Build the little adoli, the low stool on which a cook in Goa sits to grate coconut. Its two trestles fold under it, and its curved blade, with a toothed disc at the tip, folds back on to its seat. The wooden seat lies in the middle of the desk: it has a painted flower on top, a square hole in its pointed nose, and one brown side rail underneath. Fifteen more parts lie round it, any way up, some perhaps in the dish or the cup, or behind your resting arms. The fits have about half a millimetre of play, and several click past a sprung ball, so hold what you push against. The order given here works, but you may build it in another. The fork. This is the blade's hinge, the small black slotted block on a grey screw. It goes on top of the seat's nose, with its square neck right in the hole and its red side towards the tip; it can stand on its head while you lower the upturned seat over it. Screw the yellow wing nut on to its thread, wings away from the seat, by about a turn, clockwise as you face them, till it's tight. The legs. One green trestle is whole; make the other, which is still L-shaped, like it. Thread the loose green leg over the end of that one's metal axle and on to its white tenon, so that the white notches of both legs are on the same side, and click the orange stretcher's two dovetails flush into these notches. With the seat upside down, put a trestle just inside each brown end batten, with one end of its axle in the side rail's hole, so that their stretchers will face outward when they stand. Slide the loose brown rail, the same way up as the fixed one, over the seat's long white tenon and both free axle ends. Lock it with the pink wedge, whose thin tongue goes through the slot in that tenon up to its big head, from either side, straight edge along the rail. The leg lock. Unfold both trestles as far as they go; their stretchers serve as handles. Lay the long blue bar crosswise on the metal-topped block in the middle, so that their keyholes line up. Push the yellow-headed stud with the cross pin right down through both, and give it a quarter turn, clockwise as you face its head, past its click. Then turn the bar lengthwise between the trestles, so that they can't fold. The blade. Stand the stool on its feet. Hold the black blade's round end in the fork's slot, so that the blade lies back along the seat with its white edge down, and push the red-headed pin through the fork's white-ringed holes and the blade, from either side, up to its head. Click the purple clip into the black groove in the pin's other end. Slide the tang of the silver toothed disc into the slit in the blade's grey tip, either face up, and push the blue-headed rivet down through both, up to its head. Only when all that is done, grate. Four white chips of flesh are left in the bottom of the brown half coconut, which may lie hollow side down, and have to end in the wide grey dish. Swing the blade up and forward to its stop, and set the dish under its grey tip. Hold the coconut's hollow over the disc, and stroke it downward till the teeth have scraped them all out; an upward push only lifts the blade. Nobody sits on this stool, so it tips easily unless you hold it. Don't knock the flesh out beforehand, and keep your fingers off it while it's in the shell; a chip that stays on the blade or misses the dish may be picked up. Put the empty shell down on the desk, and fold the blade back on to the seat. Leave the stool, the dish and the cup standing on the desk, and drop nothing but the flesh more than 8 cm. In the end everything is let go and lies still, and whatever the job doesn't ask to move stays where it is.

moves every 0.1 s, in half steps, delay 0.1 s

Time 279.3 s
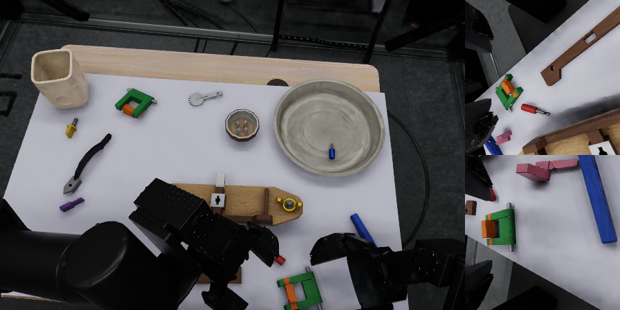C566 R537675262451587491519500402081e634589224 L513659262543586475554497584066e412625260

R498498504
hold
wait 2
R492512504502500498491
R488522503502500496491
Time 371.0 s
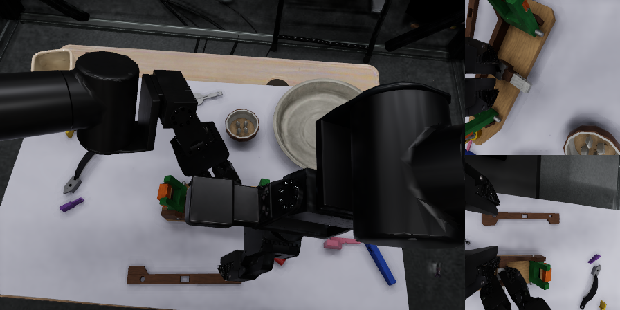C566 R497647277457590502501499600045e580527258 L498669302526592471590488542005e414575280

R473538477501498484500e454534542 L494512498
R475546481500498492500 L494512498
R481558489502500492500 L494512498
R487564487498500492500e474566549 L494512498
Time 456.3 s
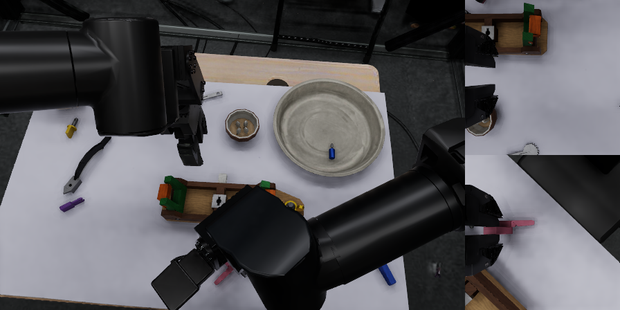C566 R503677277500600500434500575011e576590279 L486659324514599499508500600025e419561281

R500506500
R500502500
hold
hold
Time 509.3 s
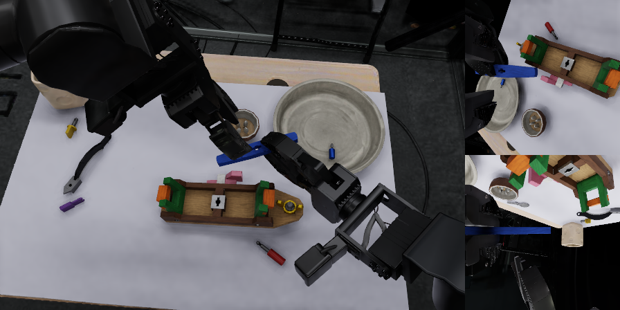C566 R516642319432525569479403514011e627586243 L505633318549587501473514595042e411564277

R498494508506496498491
R496496508504496498491
R494496506504496496491
R494494506504496496491
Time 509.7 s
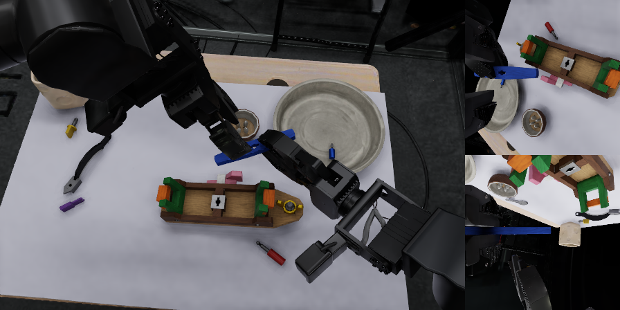C566 R514641320430524568476403510011e626585244 L505633318549587501473514595042e411564277

R496496506504496498491
R496496508504498498491
R496496508504498498491
R498496504
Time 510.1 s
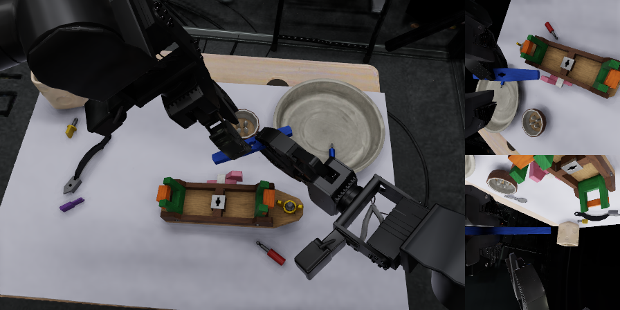C566 R513641321429524567475403508011e626585245 L505633318549587501473514595042e411564277

R500498504
hold
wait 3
L504508500
L506514500
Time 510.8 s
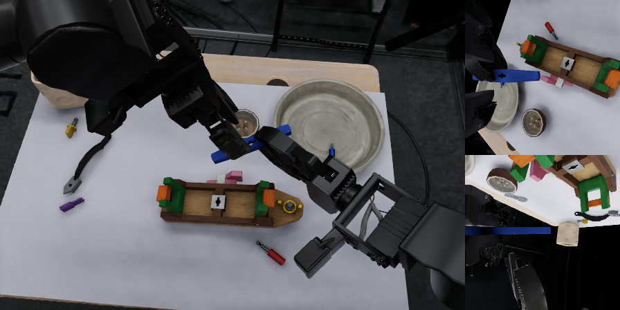C566 R513641321429523567475404507011e625585245 L505633318549587502472514595042e411564277

L506518498498500502500
L508518496
L508516496
L506512496
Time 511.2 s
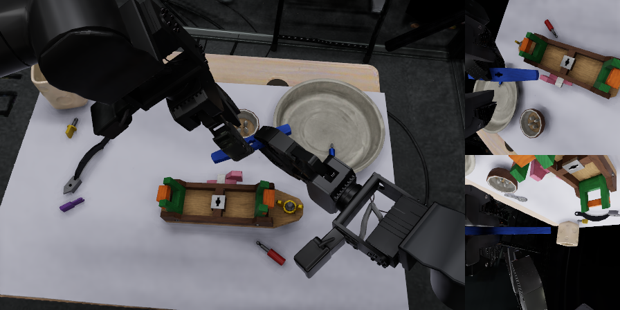C566 R513640321429523567475404507011e625584245 L506636318549587501472514595042e412565278

L506510498
L506510498
L506512498
L506510498
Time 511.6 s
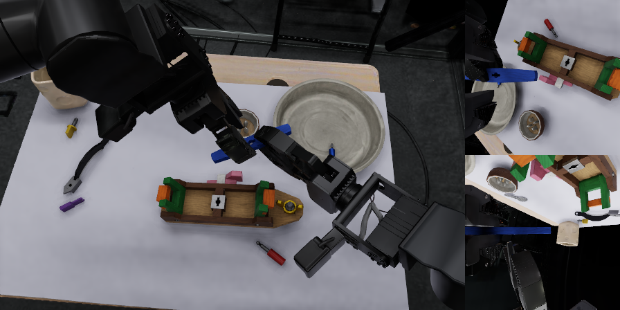C566 R513640321429523567475404507011e625584245 L507638318549587501472514595042e413566278

L506510498
L506510498
L504508498
L504506498
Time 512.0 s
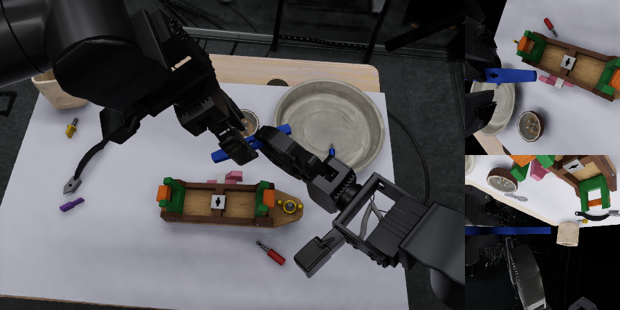C566 R513640321429523567475404507011e625584245 L508639318549587501472514595042e413567279

L504508498
L506510498
L506510498
L506508498
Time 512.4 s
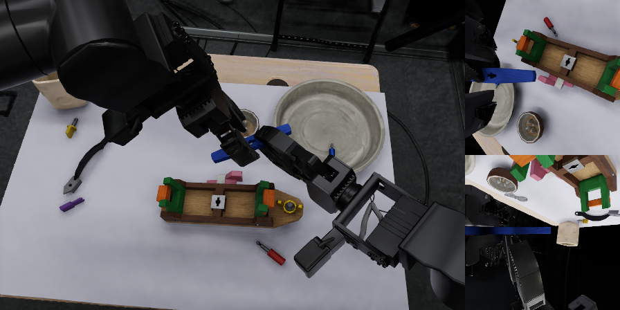C566 R513640321429523567475404507011e625584245 L509640318549587501472514595042e414567279

L504508498
L506510498
L504508498
L502506498
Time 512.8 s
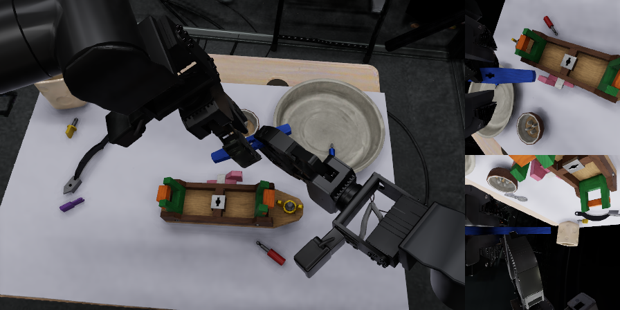C566 R513640321429523567475404507011e625584245 L509642318549587501472514595042e414568280

hold
hold
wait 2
L502502498500500502460
L502500498500500500460
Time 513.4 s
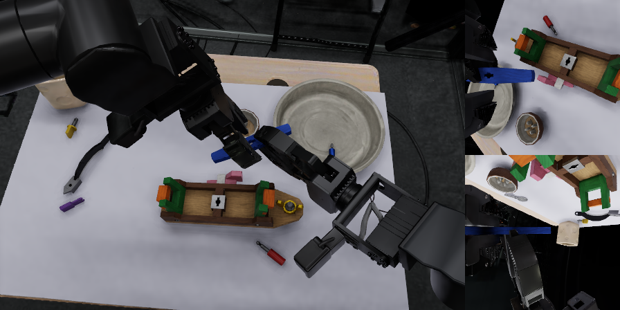C566 R513640321429523567475404507011e625584245 L509642318548588501472514595038e414568280

L500500498498500500467
L500500500498500500477
L500500500500500500477
L498500500500500500477
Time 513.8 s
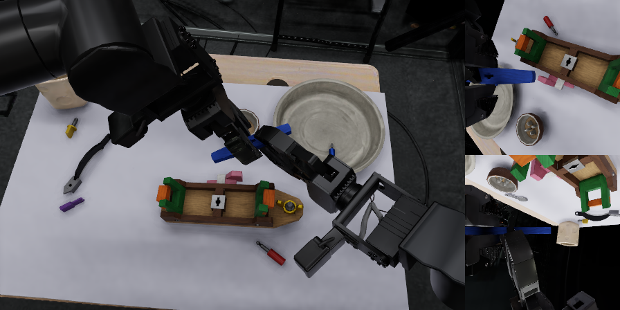C566 R513640321429523567475404507011e625584246 L510642318548588501472515595024e415568280

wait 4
R500500498500500500516
R500500500500500500516
R500500500500500500514
R502500500500500498507
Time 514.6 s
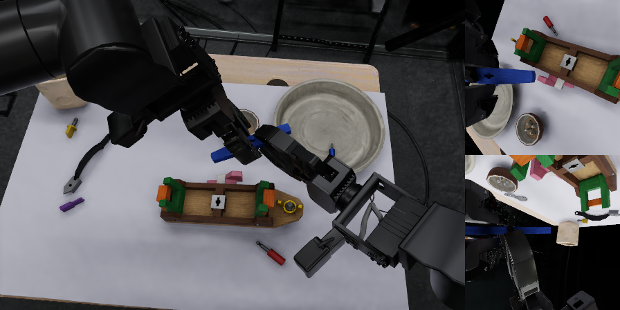C566 R513640321429523567475403506023e625584246 L510642318548587501472515595024e415568280

hold
hold
hold
hold
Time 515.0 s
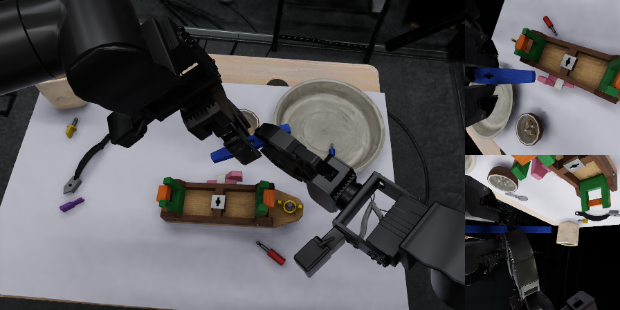C566 R513640321429523567474404506026e626584245 L509642318548588501472515595024e415568280

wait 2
R511498489
R521494481
R521494479
R511496489
R507498488
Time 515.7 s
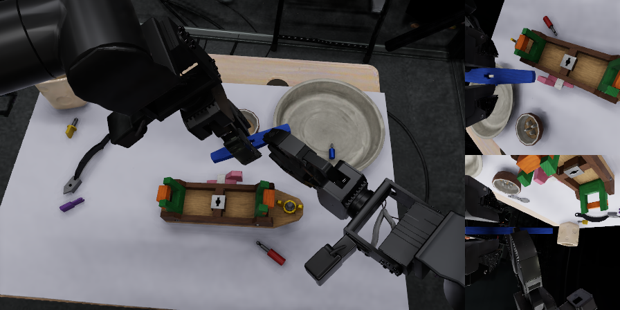C566 R517639318430524567474404506026e628583240 L509642318548588501472515595024e415568280

R509496488
R511498489
R510496491
R509498488
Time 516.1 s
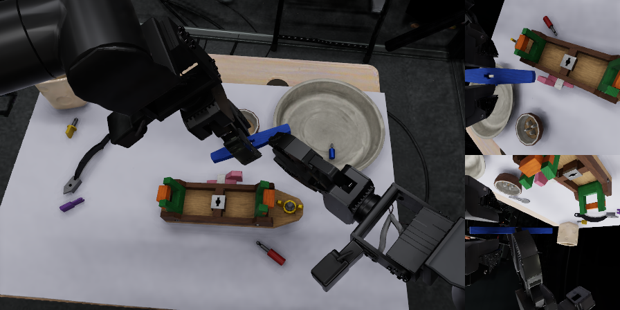C566 R519638316429524567474404506026e630583237 L509642318548588501472515595024e415568280

R509496488
R506498492
R502500496
hold
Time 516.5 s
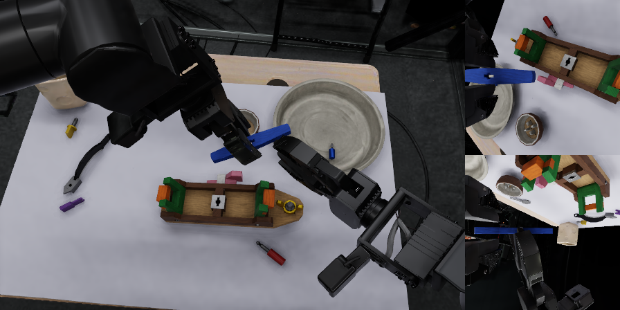C566 R520638315429524567474404506026e632583234 L509642318548588501472515595024e414568280

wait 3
R512500499 L498504496498492502490
R524500499 L494508492498484502490
R532500502 L495510490496482502490
R532500502 L493510490496482502490
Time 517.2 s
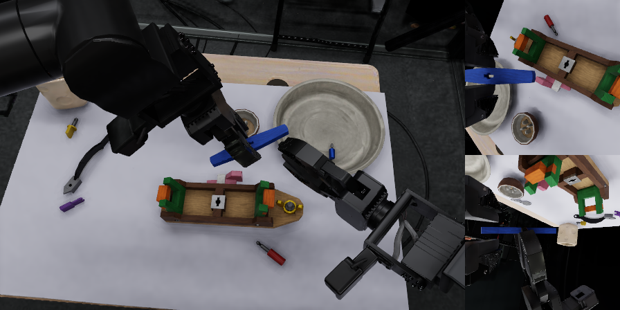C566 R524638314429524566474404507026e633583230 L509644317547588504463515592024e414569280

R522500501 L494508492498488500490
R522498501 L492510492498488500490
R524498499 L492512492496484502490
R532500502 L493512490494482502490
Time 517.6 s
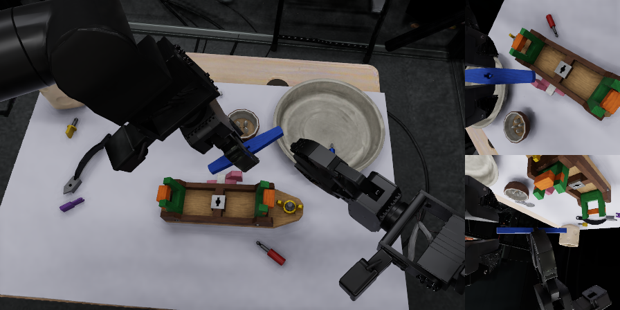C566 R529638314429524566474404507026e634582225 L507645315545589508454516587024e412570279

R532500502 L493512490496482502490
R522498503 L494510492498488502490
R508498502 L491514488496484502490
L487518487496474502490
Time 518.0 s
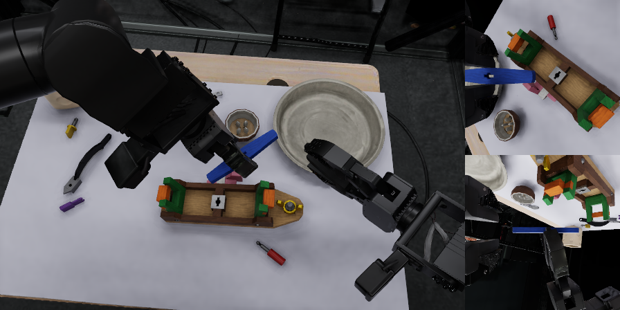C566 R533638314429524567474404507026e635582220 L506647314543590511445516582024e411571278

L487518485494476502490
L489518483494476504490
L487518485494472504490
L489518483494478502490e484522491
